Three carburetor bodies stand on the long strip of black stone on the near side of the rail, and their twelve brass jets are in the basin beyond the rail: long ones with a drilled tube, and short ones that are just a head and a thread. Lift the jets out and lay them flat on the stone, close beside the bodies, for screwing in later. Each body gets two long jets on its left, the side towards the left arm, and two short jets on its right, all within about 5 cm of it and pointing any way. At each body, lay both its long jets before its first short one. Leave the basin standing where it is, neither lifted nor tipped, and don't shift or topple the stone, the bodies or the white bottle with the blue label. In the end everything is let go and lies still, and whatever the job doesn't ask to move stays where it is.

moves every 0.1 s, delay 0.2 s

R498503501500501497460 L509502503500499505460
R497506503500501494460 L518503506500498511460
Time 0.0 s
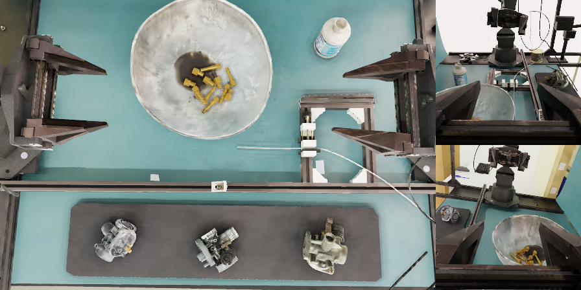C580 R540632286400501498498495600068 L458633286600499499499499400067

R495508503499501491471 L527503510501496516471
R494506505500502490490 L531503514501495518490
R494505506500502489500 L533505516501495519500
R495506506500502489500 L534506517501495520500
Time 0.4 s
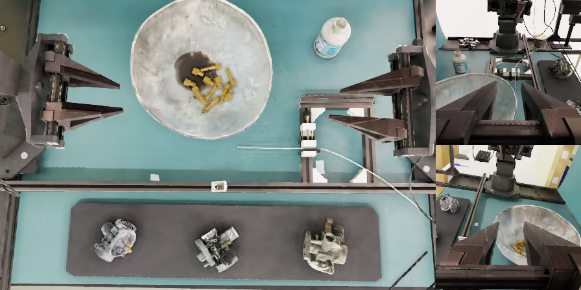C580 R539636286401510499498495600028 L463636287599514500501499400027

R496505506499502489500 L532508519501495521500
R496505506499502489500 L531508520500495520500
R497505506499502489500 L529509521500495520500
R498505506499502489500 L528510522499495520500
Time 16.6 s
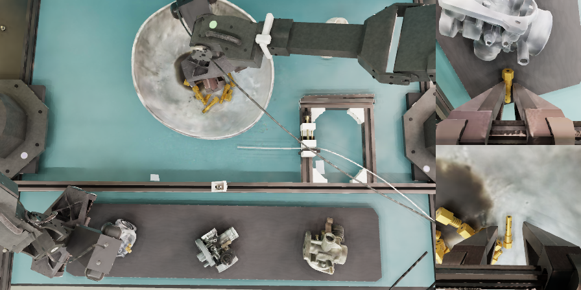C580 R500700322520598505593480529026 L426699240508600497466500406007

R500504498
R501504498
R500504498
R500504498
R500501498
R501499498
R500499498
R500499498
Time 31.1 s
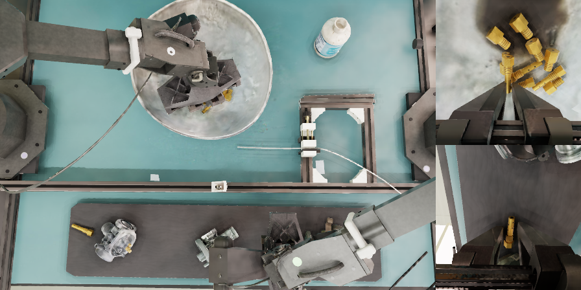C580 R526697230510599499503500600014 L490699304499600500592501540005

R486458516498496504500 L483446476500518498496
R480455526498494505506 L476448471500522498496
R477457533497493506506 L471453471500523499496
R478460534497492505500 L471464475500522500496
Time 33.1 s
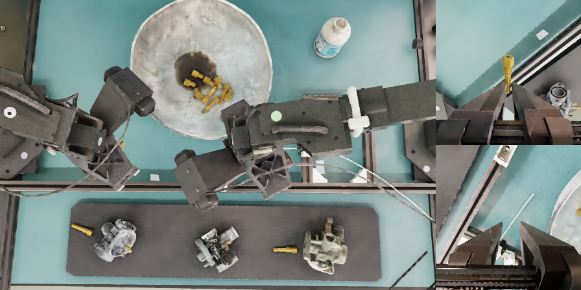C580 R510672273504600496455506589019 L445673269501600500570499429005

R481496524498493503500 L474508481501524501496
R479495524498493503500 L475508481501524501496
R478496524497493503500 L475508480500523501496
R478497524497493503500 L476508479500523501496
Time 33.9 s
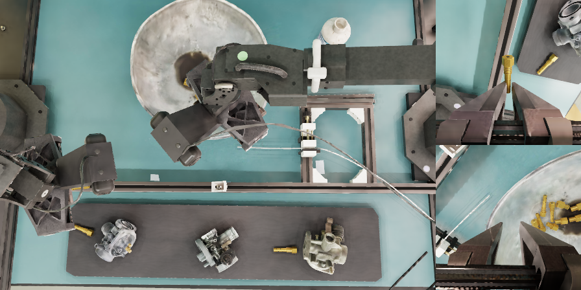C580 R499673290502600492438508578019 L426676255502600499520499402005

R481512518498496503500 L496509465501523501496
R482513518498496503500 L503507462500523500496
R484512516498497503500 L507508463500521500496
R486511513499498503500 L508508467500518500496
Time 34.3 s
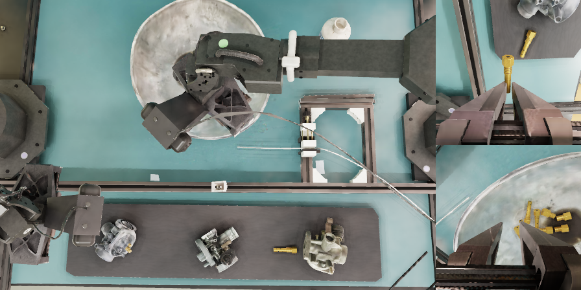C580 R493679296502599490432509573019 L421679245501600500491500400005

R488508510499499503500 L508507473500514500496
R491503506 L505504482500509500496
R494502504 L504508489500505500496
R494501503 L503511493500503500496
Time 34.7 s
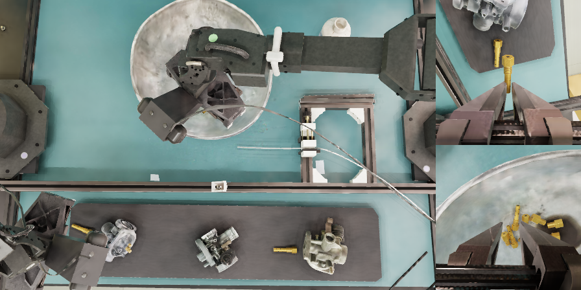C580 R491685299502599489430509570019 L422681236501600500472500404005

R495502502 L503512494499503500496
R496502502 L501512495500503500496
R497502502 L501511496
R498504502 L499512497501502500496
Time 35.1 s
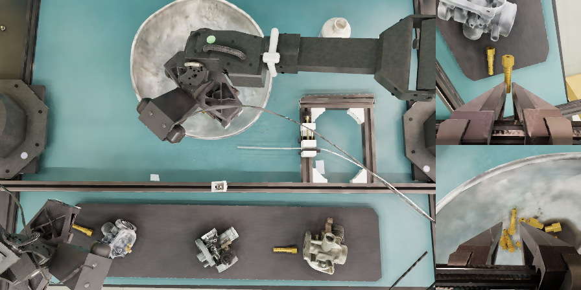C580 R489687300501599489429508570019 L423684233502600499469500405005

R498503502 L499511498500502500496
R499503502 L499511499
R499501502 L498509500
R499499502 L498507501
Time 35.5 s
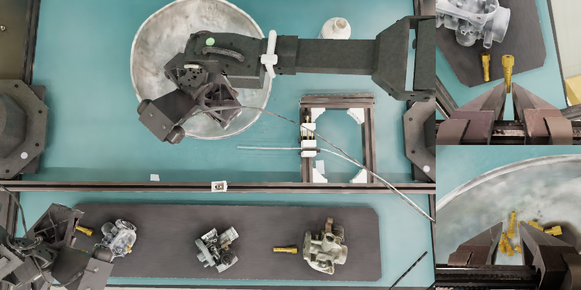C580 R489689300501599489429508570019 L424686232503600498467499406005

R499497502 L498506501
R499497502 L498505502
R499497502 L498505502
R499497502 L498504502
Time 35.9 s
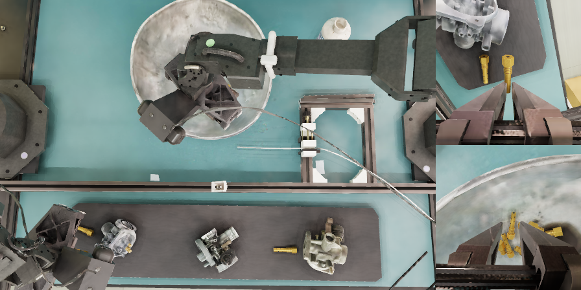C580 R489690300500599489429508570019 L424687232503600498467499406005

R499497502 L499503501
R499497501 L499502501
R499497500
R499497500
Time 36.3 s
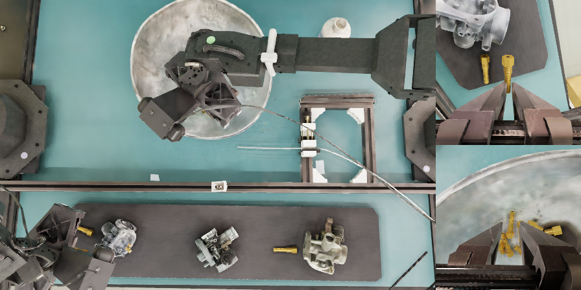C580 R489690300500599488430508571019 L424688232502600499466500406005

R499498500
R499498500
R499498500
R499498500
R499498500
R499498500
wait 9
R500502501503496499500 L500504500500501500496
R500506502506493498500 L500508500
R501514501508491497500 L499513502
R501520499508490497500 L497516503
R502522497506492497500 L498514503
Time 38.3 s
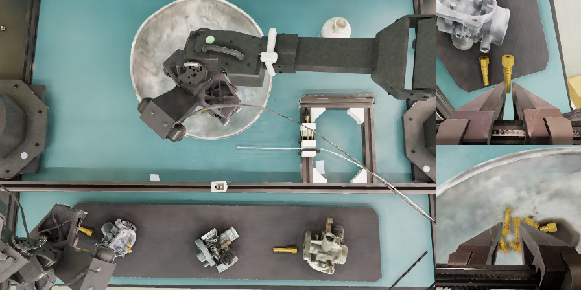C580 R489689302500600492427505568019 L423690232502600499466500406005

R502523498504496497500 L500512501
R504523498502498497500 L501510499
R505525499501499496500 L501510498
R506524498500499496500 L501509498
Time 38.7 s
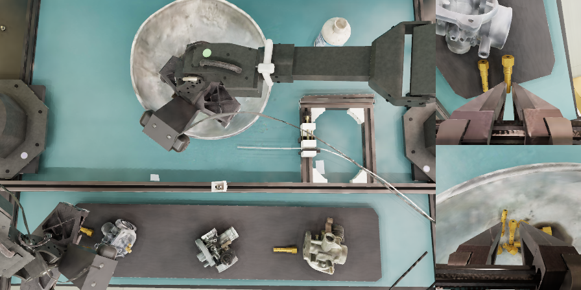C580 R488692302500600499422500563019 L423695233502600499465500406005

R506523497500499496500 L501508499
R506522497500499496500 L501507499
R506522497500499496500 L500508500
R505520497500499497500 L500506501
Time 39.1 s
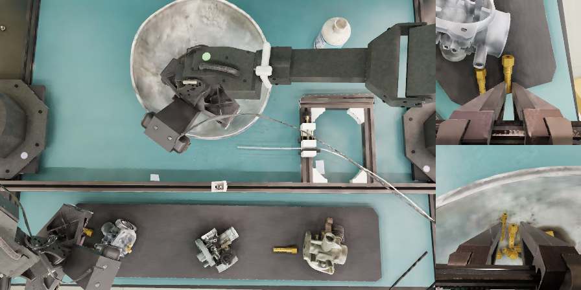C580 R488695302500600500422500563019 L424697232502600499465500406005

R506518497500499497500 L500503500
R506516497500499496500
R506515497500499496500
R506515497500499496500
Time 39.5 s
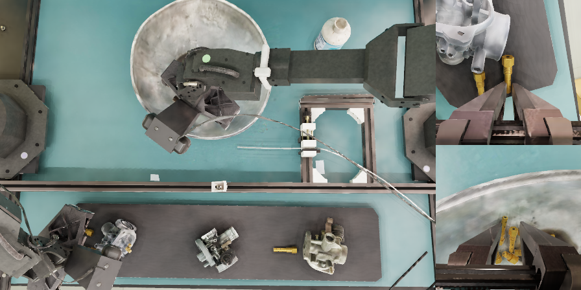C580 R488696302500600500422500563019 L424699232502600499465500406005

R505514497500499497500
R505511498500499497500
R503507498
R501503499
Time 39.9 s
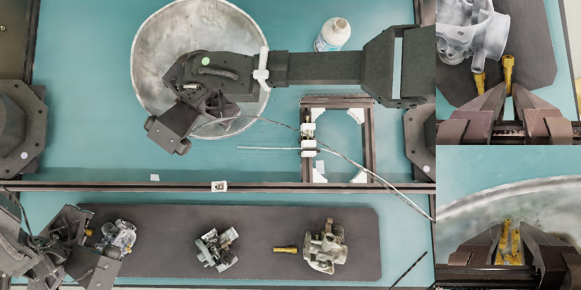C580 R489699302502600500422502562019 L424699232502600499465500406005

R501502499
hold
hold
R500500500500500500482
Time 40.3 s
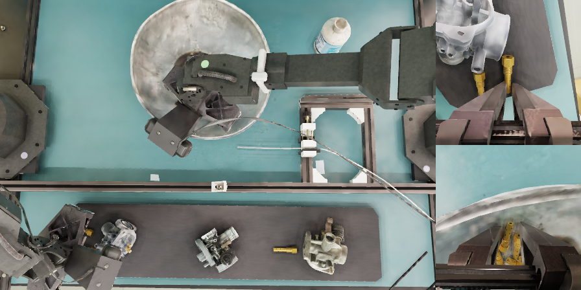C580 R489700302503600500421502562019 L424699232502600499465500406005

R500500500500500500482
R500500500500500500493
R500500500500500500496
hold
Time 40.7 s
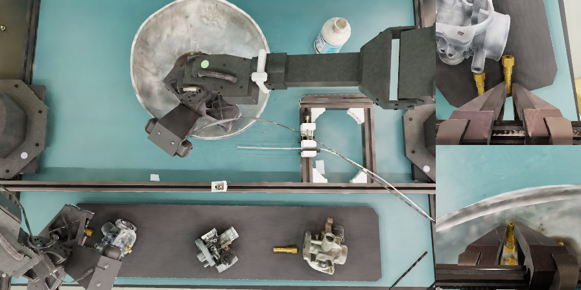C580 R489700302503600500421503562006 L424699232502600499465500406005

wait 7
L500502501
hold
L500502500501500501514
L500502500501500501508
hold
L500502502
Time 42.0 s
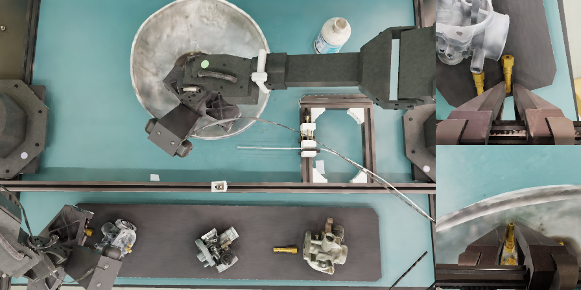C580 R489700302503600500421503562006 L423699232502600498466499406010

L500502502
L500502502
R500490500 L501487503
R500479500 L502472505
R503463497500502501496 L508459520500498499500
R503447494500503503496 L514452533498497498500
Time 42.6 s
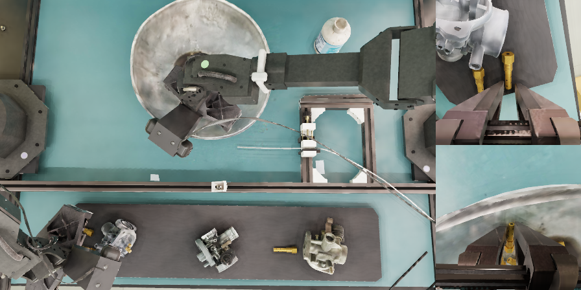C580 R490700302505600499421504562006 L422697233500600501465501406013

R509440487500507504496 L516452545498495498516
R515441481500509504496 L513456552499494499516
R518448478500510503496 L509466546500495500509
R519455478500510503496 L508473539500495500500
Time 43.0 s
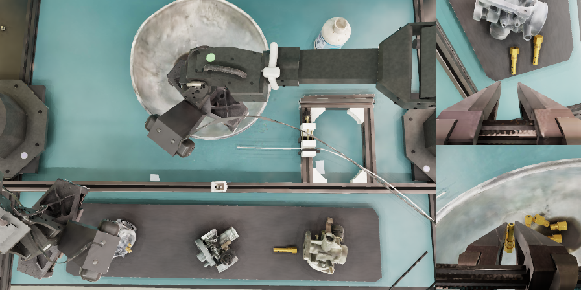C580 R493687299506600499425505566006 L427682244502600499467500406023

R515464482500508502496 L506482528500496500500
R515471481500508502496 L508488529500496500500
R517476480500510502496 L510493532500497500500
R518482476500512502496 L514496536500495500500
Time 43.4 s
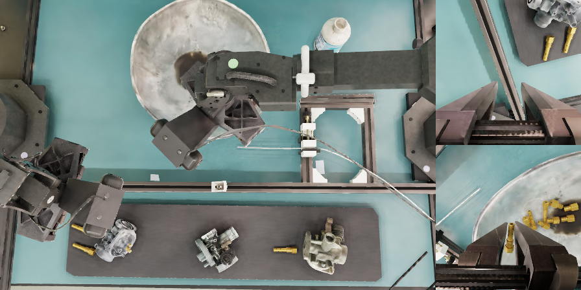C580 R499675291505600499432504574006 L429673257501600500471500404028

R517487474500512503496 L515498537500495500500
R516491473500512503496 L517498536500495500500
R516494473500512502496 L519499535500495500500
R514495473500512502496 L523499534500494500500
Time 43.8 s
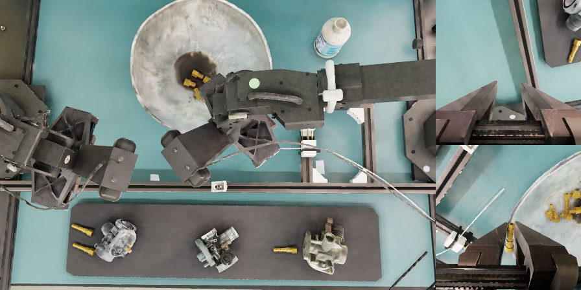C580 R506672283505600499444504583006 L434672270501600500475501403028

R513496473500512502496 L526497533499495499500
R512497472500512503496 L529496532499495498500
R512498472500512503496 L530496532500495498500
R511498472500512502496 L531496530500495498500
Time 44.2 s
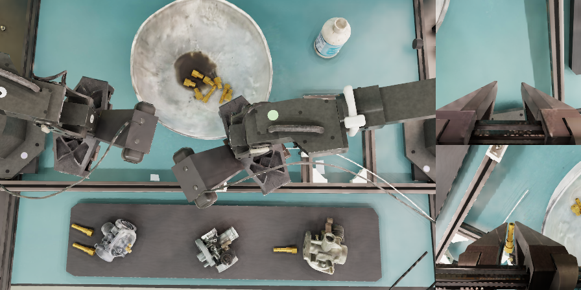C580 R511672274506600499456503590006 L439673280500600501479501402028

R511498471500512502496 L532496531500495498500
R510498471500512502496 L533496531500495499500
R509498471499512502496 L534496531500495498500
R510499471500512502496 L533497530500496498500
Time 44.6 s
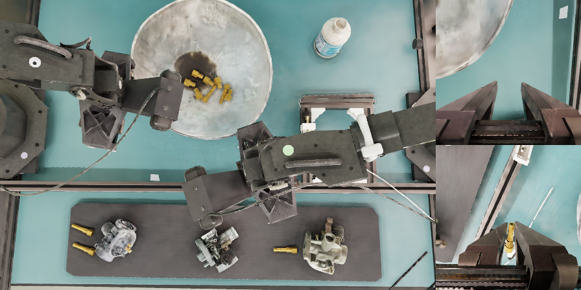C580 R516673263505600500472502596006 L450673292500600501485501401028

R510499471500512502496 L532498530500496498500
R510499471500511502496 L532504529500496498500
R510499471499510502496 L530510529500496498500
R509500472499510502496 L530514528500496498500
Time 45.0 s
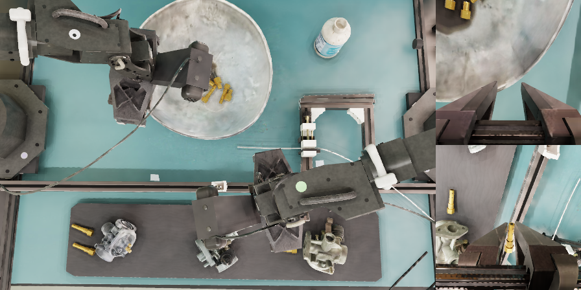C580 R520675252505600500487501599006 L460674302500600501489501401028

R510501473499510502496 L530514527501496498500
R506500482500506502496 L521507518501498498500
R504505487500504502496 L518507517501498497500
R503510490500504501496 L518508517500498497500
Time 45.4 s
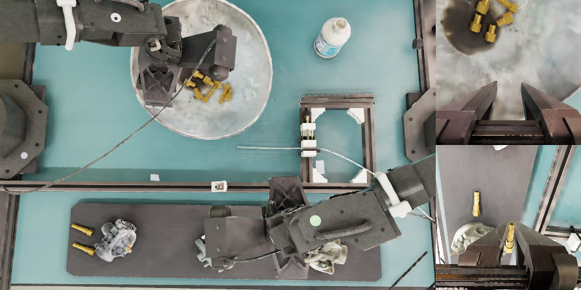C580 R524676242505600499499501600006 L468681310499600500493500400028

R502512491500504501496 L518508518500498497500
R501509494 L513503514500498497500
R500510497 L510503509501499497500
R499511499 L509504506
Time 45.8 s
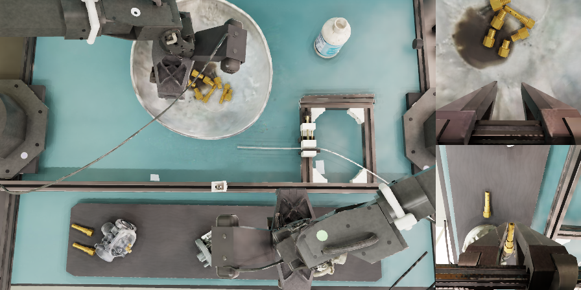C580 R525679238503600499503501600006 L472685315499600501494500400028

R499512500 L508504505
R499511500 L507504504
R499510500 L506503504
R499509500 L504503504
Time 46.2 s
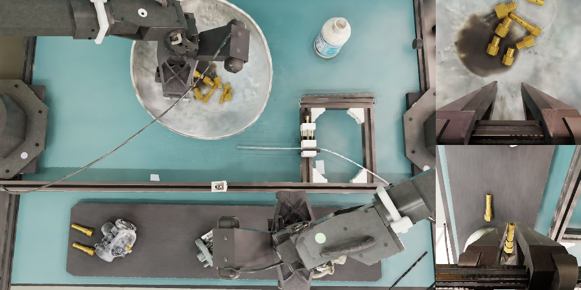C580 R525682238503600499503501600006 L474689316500600501494501400028

R499509500 L504503504
R498508500 L504503504
R499506500 L502501504
R498504500 L501498504
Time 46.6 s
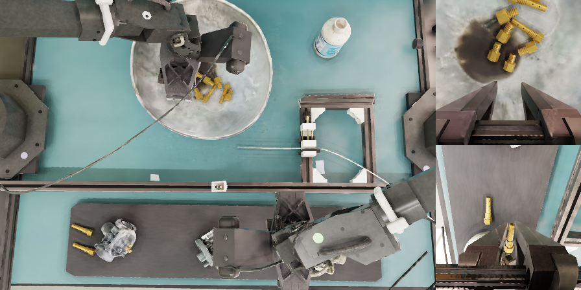C580 R526684238503600499503501600006 L475691316501600501494501400028

R499503500 L501497503
R499503500 L501497503
R499503500 L501497503
R499502500 L501497503
L501497503
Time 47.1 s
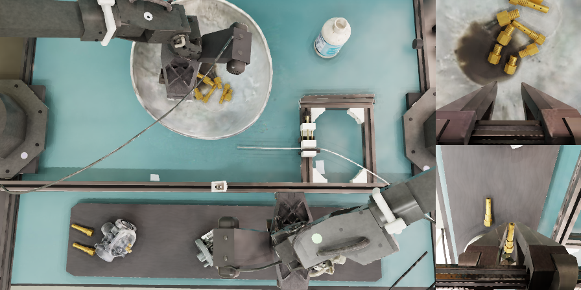C580 R526685238503600499503501600006 L475692316501600501494501400028

L501497502
L501497500
L502497501
L501497500
